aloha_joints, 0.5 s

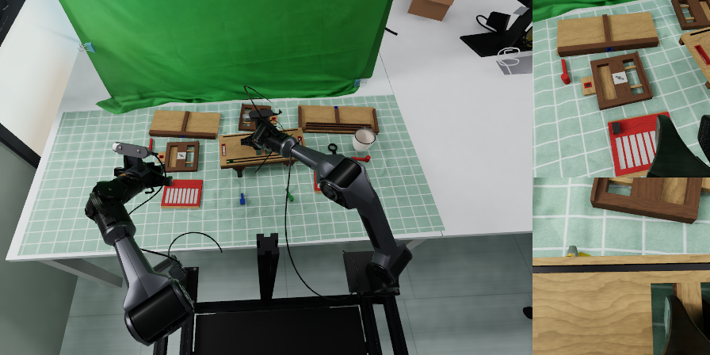R joints 44 132 -108 -26 50 51, 448 27 78, 50 4 -86, 8 -100 0, 12. L joints 33 53 -42 -45 54 64, 262 318 238, 73 -18 -66, -24 -97 0, 24. Camera -170 45 951, 48 -3 -88, -5 -100 1
[0.583, 0.925, -0.741, -0.783, 0.941, 1.117, 0.24, 0.765, 2.296, -1.883, -0.446, 0.871, 0.895, 0.12]

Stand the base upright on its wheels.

[0.583, 0.925, -0.741, -0.783, 0.941, 1.117, 0.24, 0.766, 2.323, -1.867, -0.449, 0.843, 0.921, 0.00]
